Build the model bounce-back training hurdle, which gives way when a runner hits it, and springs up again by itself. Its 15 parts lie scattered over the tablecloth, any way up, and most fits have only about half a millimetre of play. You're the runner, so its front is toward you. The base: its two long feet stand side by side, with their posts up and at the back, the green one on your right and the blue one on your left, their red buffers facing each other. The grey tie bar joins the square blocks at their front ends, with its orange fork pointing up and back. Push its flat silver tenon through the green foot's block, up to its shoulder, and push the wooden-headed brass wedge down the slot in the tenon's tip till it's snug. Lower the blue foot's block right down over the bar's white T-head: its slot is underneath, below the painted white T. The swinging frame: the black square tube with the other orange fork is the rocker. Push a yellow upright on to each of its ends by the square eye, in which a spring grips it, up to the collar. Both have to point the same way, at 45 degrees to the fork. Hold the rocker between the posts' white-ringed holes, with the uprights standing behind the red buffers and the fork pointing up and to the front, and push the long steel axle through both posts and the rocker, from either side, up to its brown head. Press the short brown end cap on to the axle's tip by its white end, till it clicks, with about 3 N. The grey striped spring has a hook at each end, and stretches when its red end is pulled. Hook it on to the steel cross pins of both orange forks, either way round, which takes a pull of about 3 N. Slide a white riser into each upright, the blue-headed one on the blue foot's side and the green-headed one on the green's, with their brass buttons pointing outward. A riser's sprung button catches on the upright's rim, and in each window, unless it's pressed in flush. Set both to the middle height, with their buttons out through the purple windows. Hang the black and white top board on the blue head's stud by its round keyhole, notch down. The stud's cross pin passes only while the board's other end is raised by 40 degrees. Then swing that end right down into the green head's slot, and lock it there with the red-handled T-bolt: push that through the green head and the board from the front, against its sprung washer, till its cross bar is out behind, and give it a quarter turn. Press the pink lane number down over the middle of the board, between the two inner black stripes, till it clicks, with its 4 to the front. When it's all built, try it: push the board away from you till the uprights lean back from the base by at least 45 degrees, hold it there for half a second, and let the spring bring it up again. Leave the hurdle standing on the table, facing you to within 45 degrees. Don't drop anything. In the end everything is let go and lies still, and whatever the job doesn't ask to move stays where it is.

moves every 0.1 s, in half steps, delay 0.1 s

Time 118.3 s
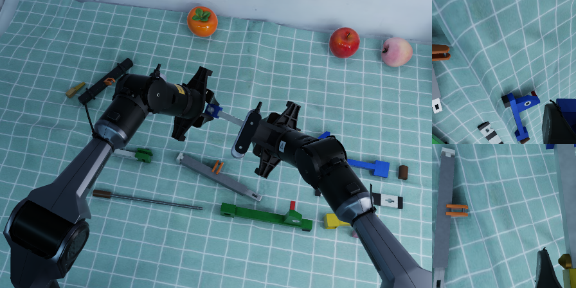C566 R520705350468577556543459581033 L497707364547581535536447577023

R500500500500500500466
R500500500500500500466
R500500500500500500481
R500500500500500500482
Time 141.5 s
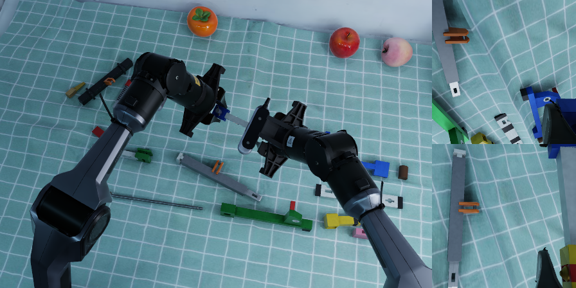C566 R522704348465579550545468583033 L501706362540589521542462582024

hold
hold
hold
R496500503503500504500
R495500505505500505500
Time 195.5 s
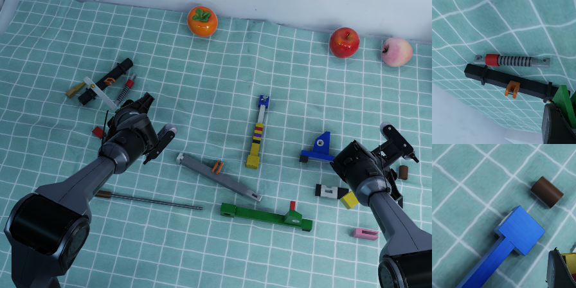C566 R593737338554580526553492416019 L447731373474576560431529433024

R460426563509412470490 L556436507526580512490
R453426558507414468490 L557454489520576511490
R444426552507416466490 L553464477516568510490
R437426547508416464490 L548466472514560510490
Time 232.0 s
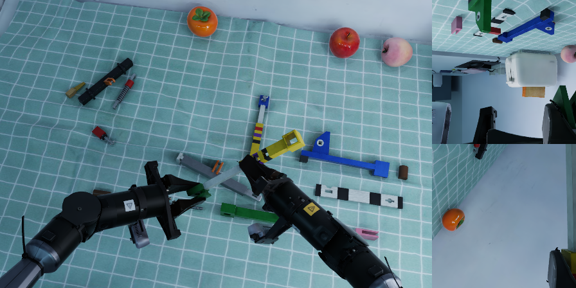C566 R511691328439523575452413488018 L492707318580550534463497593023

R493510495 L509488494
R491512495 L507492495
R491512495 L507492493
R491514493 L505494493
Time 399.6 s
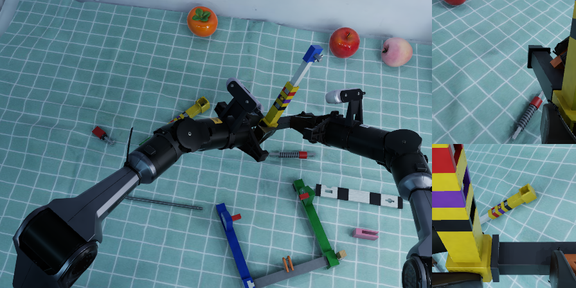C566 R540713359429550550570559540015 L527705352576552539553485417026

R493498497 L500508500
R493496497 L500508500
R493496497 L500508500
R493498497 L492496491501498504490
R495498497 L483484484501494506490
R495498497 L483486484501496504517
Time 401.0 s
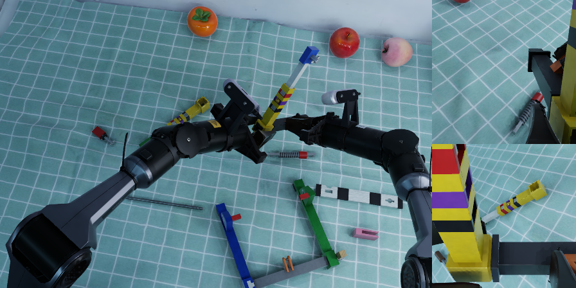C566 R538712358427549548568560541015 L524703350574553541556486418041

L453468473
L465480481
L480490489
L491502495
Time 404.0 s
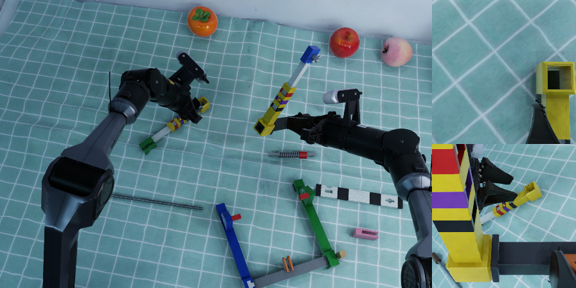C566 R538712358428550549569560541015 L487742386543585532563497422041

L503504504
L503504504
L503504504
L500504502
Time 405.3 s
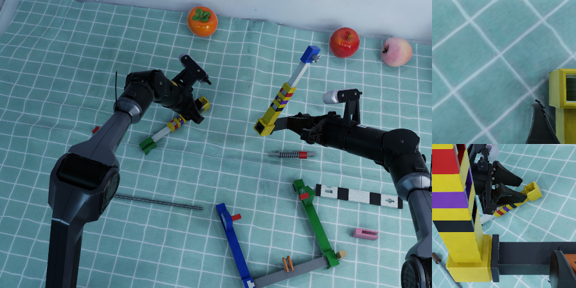C566 R538712358428550549569560541015 L488749389542585531564496423041

L526520512
L524512510
L519504507
L517498505
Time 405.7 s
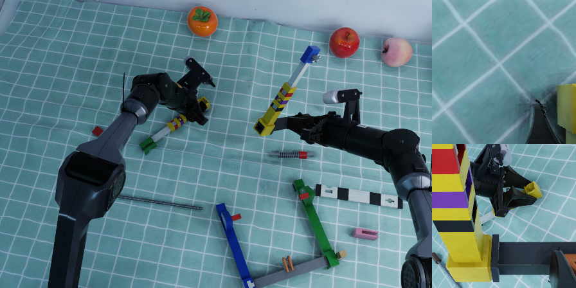C566 R538712358428550549569560541015 L490754390542585531563497423041

L515496504
L512494502
L512496500
L512496500
L510496500502500500460
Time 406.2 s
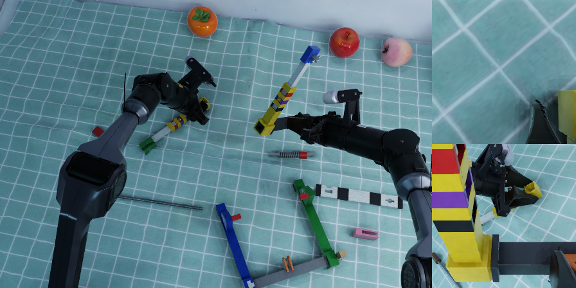C566 R538712358428550549569560541015 L491754391543585531563497423041

L508498499502500500460
L504498499500500500474
L500498502500500500475
L498498500500500500475
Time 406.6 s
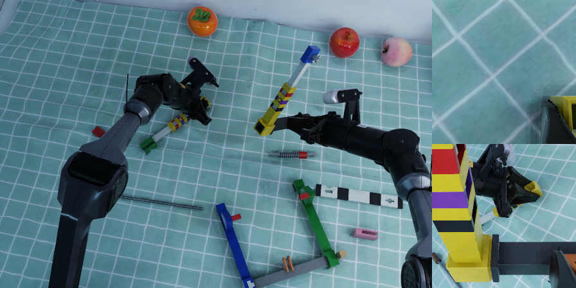C566 R538712358428550549569560541015 L492754391543584532563497422026

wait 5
R489504484506490487490 L500484500
R476506467512480474490 L500470498
R469510446523466456490 L506442489497496494490
R464514427529456443490 L513418480496492490490
R469518422534450438490 L526392459491486481490
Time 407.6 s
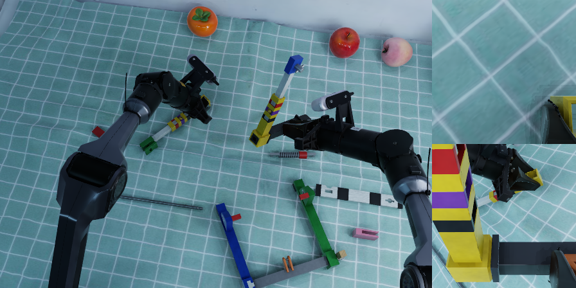C566 R535712354431556545572545553015 L493750390544584531564495423026

R475518423536448435490 L539380441486482474490
R484514428538448437490 L546380420478478467490
R491512433539448439490 L550384409476478463490
R498508438539448441490 L547386401474478462490
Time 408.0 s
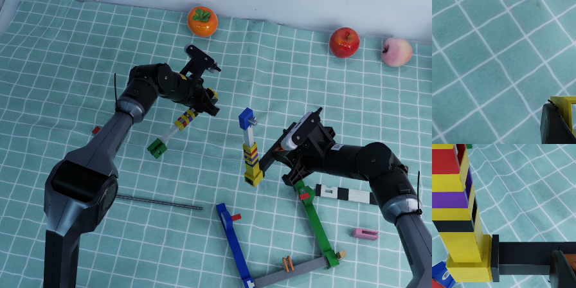C566 R530712341440570538560508580015 L498730382552580532570482431026

R501506441541448441490 L542388398472478462490
R504502447543446440490 L537390393470480462490
R506498450543446442490 L535392389470480462490
R509494456544446444490 L530396384468482463490
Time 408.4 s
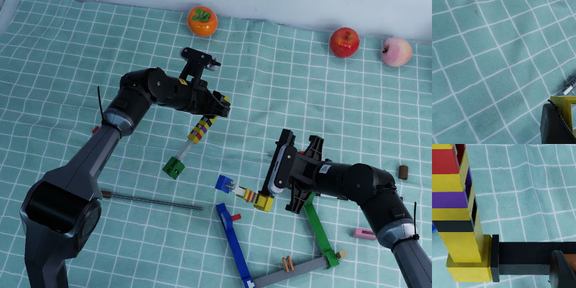C566 R529711331452579539529473592015 L504711367563572529572459444026

R509490458546446444490 L527400380466484463490
R510488462546446444490 L523404377464486463490
R510484464548446446490 L520408373464488463490
R509480468548448446490 L519422379464490467490
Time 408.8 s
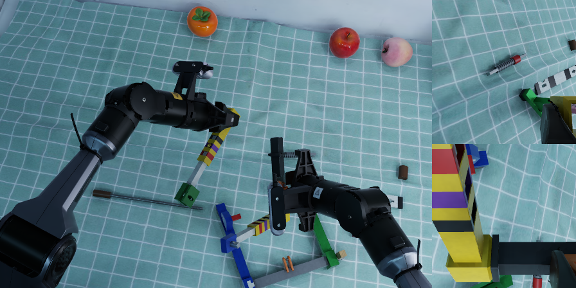C566 R529708324463581545488448584015 L508694349574563524567437460026

R507476470548446448490 L520434385467492469490
R506474475547448450490 L524466411474494478490
R507474479547452452490 L530492432481496485490
R503480483538460461490 L528508461490498491490
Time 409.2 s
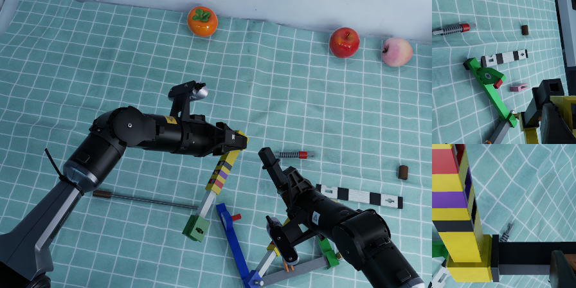C566 R529704318470577555449438560015 L511684333582555519558423474026

R502484489530470471490 L523512478495498495490
R501492496517482483490 L515506490
R500498498511490492490 L507500495
R500502502506496497490 L503498495
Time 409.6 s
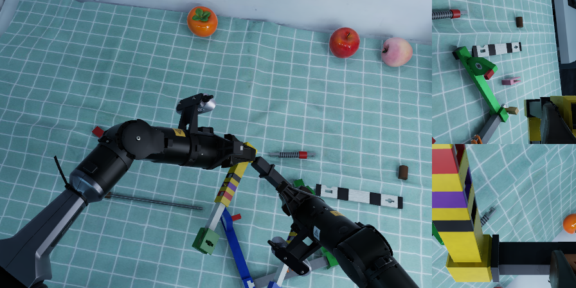C566 R529700315471573562433439541015 L514686329583554518556421476026

R500504502 L501498496
R500504502 L501498496
R500504502 L501496496
L501496496
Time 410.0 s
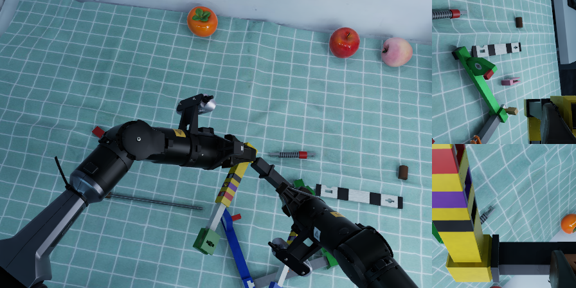C566 R529701315471573562432439540015 L514686329583553518556421476026

hold
hold
hold
hold
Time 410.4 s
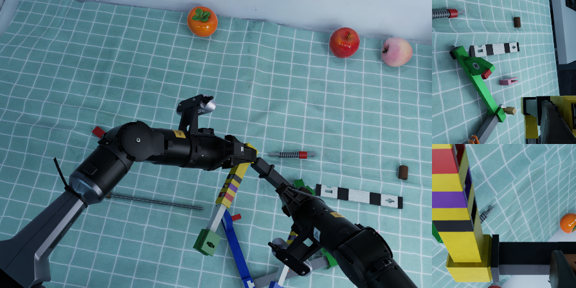C566 R530701316471572563432439539015 L515686328583553518556420476026

hold
L504504499498500500490
L508508499496502501490
L510510496494502499490
L510512498492502499490
L508512499494502501490
L506512499
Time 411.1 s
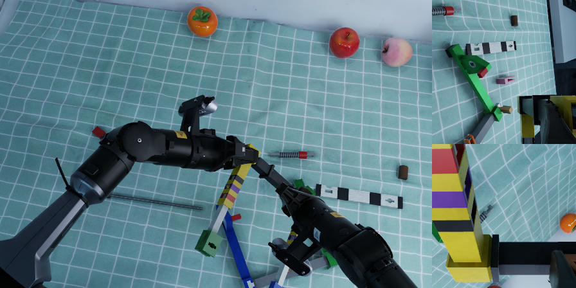C566 R530701316471572563432439539015 L516686328584552517555419477026

L504510499
L502510502
L502510502
L502510502
L502508502
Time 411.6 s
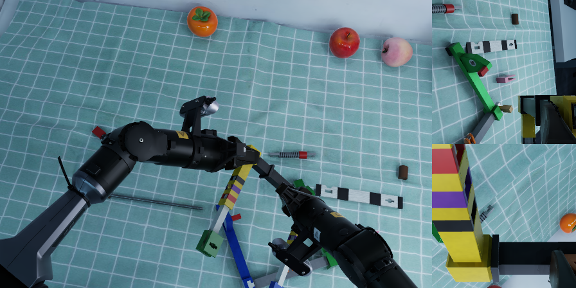C566 R530701316471572563432439539015 L516687328583553516555419478026

hold
hold
hold
hold
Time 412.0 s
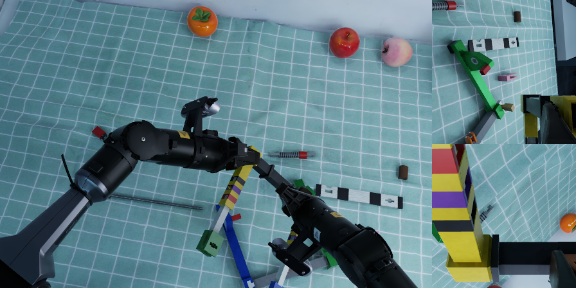C566 R530701316471572563432439539015 L516688328583553515555420479026

hold
hold
hold
L502502500
L504504497
L504504497
L502504498
L502504500
L502504500
L502504500
L502504500
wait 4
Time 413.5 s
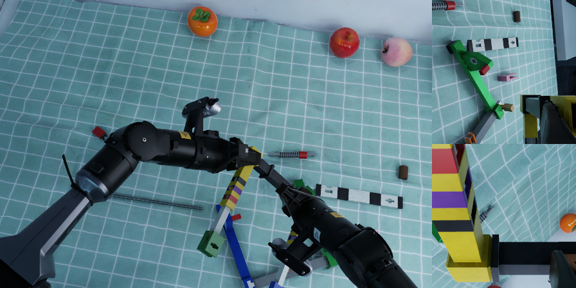C566 R530701316471572563432439539015 L517688328583553515555420478026

hold
hold
L502502500
L504502499
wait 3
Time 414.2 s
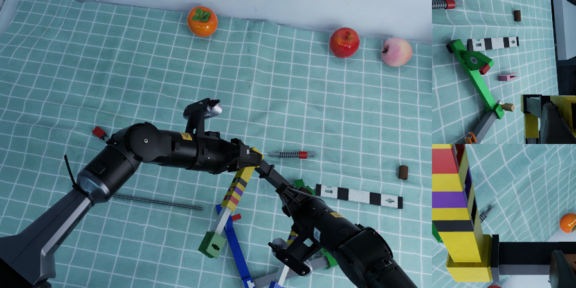C566 R530701316471572563432439539015 L517688327583553515555420478026

hold
L502506498498500498490
L504510497496502499490
L503512495
L503514493
L503518493496502501490
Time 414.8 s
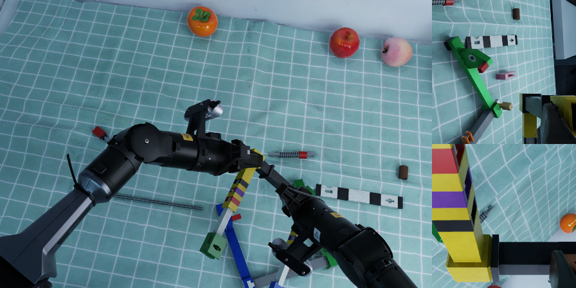C566 R530701315471572563431439539015 L518689327584553514555419480026

L503516493
L505516493
L509518492
L509518492
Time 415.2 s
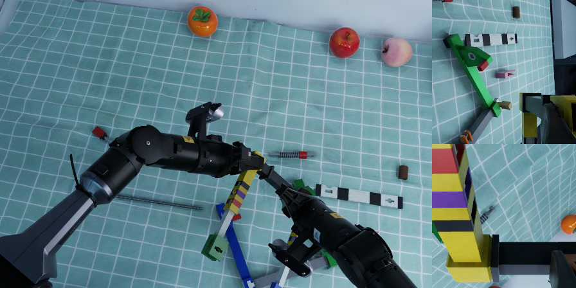C566 R530702315471573562431439539015 L518690326584552514554418481026

R498496502 L511518492
R496496503 L513520490
R496496503 L511518490
R496496503 L512520488
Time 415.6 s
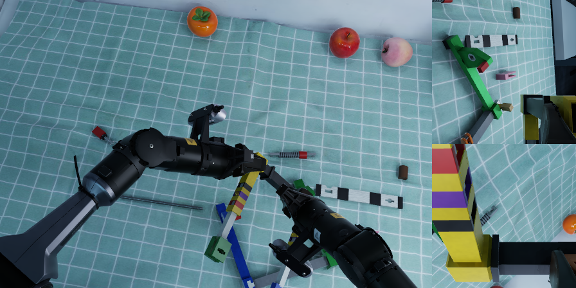C566 R530702315472573562431440540015 L519691326584552515554418480026

R496494503 L514522486496504501490
R496496503 L512520488496504501490
R496496503 L514522486496504503490
R496494503 L516524485494504503490
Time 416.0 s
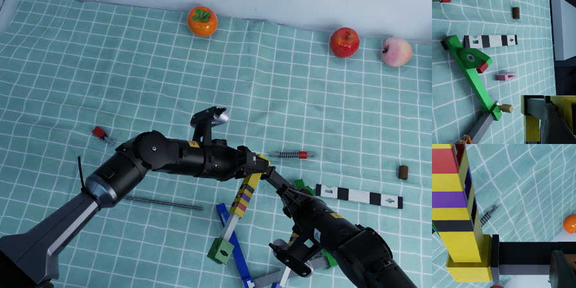C566 R530702315472573562431440540015 L521692326584552515554418480026

R496494501 L514522486494504503490
R496496501 L512520486494504503490
R496496501 L508518487494504503490
R496496501 L506516487496504503490
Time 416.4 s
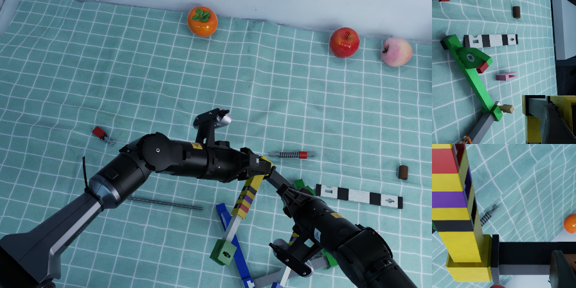C566 R530702315472573562431440540015 L522693325584552515554418480026

R496496501 L506516489496504503490
R496496501 L504514489494504503490
R496496501 L504514489494504501490
R496496501 L502512489
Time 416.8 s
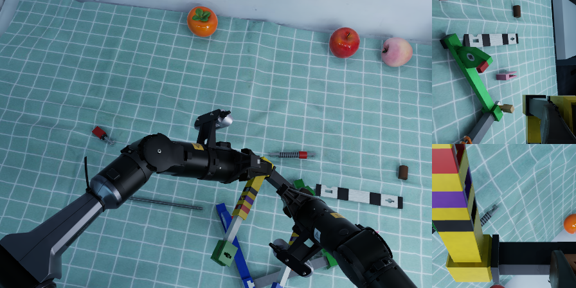C566 R530702315472573562431440540015 L522693325584552515554418480026

R496496501 L503510493
R496494503 L501506494
R496494503 L501506496
R496494503 L501506496
R496494503 L494488501505500505490
R496494503 L485470508511498506490
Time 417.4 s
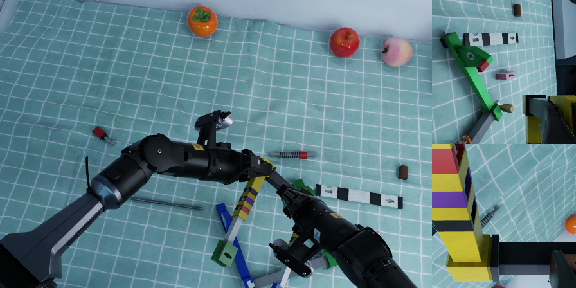C566 R530702315473574562431440540015 L522694325584552514554418480026

R498494502 L487470508509498507517
L489474506509498503517
R504502497 L492482503506500501513
R515520492491504495490 L493482507508500499500
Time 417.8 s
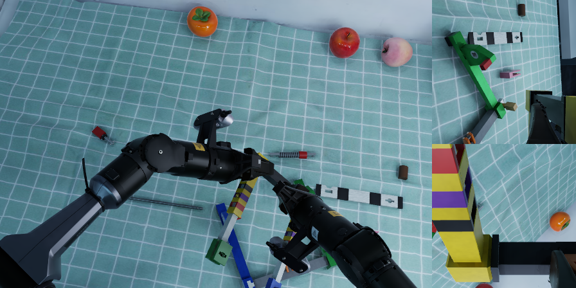C566 R527698317469569565432436535015 L522693324582555515557420480040

R518526489489504494490 L491480510508498499500
R516524489491504493490 L491480510508498499500
R515522492491504495490 L477472508508498499500
R511516494493504497490 L462462504506498499500
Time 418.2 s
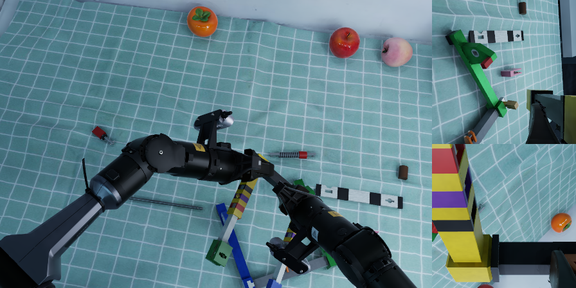C566 R528699316469571564431437536015 L521693324582555515557421479041

R508508497 L451458500
R506504501 L445458497
R504502501 L461468496
L478482500
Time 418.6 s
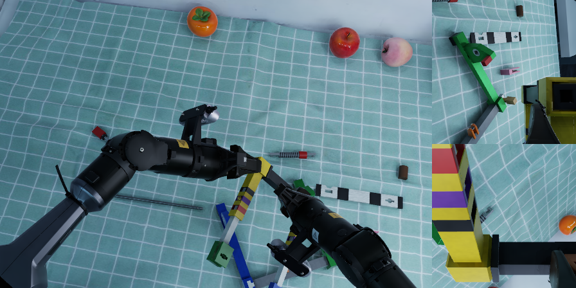C566 R529701315471573562431439539015 L515687324582555516557421478041

L490490502
L494494503
L495494505
L494492503
L496494503
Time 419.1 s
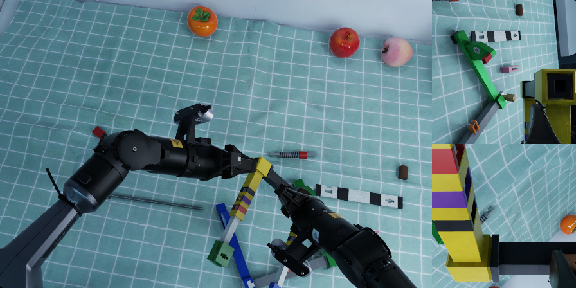C566 R529701315471573562431439539015 L513686323582555516557421478041

L498496502
hold
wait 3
L483520517492492503491
L467540536485484508491
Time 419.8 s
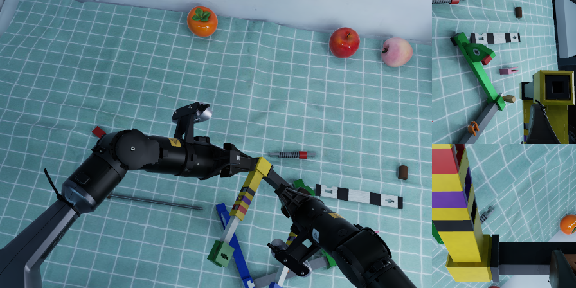C566 R529701315471573562431439539015 L512685324582554516557421478039

L440566556474474514495
L421592565462466518500
L405606566457462521500
L398608561455460520500
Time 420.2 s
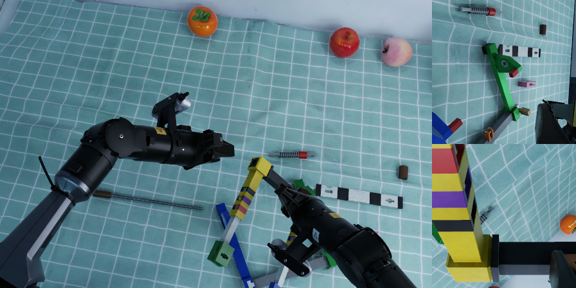C566 R529701315471573562431439539015 L502693334576562522564423497032

L393606550452458518500
L389604542452458516500
L383602531450456514500
L380602524450456514500
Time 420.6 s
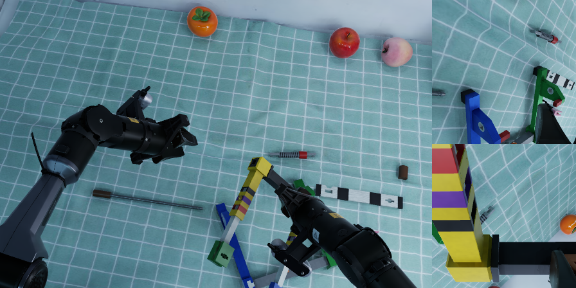C566 R529701315471573562431439539015 L484707344564573523567432531032

L378598510449454512500
L376596500447454511500
L374594488445452509500
L375594478444450507500
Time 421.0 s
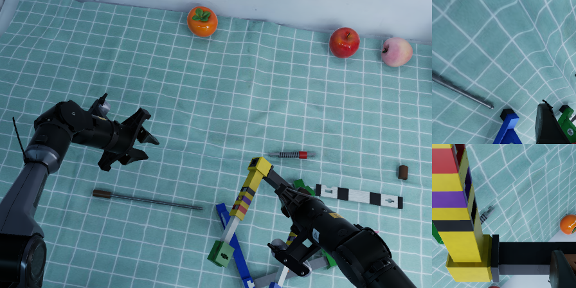C566 R529701315471573562431439539015 L463721348553583519557448564032

L375590464442448505500
L377586455442448503500
L388578445443450501500
L397572438445452499500
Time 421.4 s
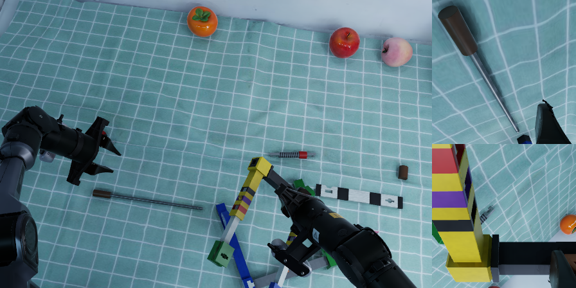C566 R529701315471573562431439539015 L441734344545589510535472589032

L421558440455460497500
L445546446463470498500
L474530464475484498500
L492520475483494497500
